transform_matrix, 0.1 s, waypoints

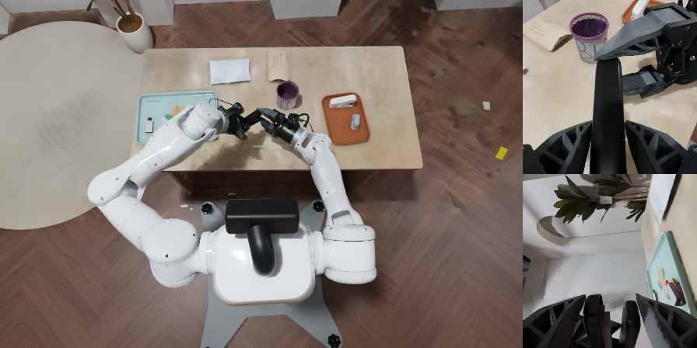R 512 12 160, 55 83 5, -8 11 -99, 48. L 477 60 163, 37 -50 -78, -80 -60 1, 29. Camera -39 -3 1189, 30 0 -95, -1 -100 -1
right matrix: 0.829 -0.076 0.554 0.512 -0.545 0.109 0.831 0.012 -0.124 -0.991 0.049 0.160; gripper: 0.048
left matrix: 0.471 -0.803 0.366 0.477 -0.627 -0.597 -0.501 0.060 0.621 0.006 -0.784 0.163; gripper: 0.029

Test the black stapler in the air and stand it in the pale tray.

right matrix: 0.830 -0.080 0.552 0.503 -0.543 0.104 0.833 -0.002 -0.124 -0.991 0.043 0.165; gripper: 0.065
left matrix: 0.468 -0.803 0.368 0.477 -0.631 -0.596 -0.497 0.061 0.619 0.001 -0.786 0.163; gripper: 0.017
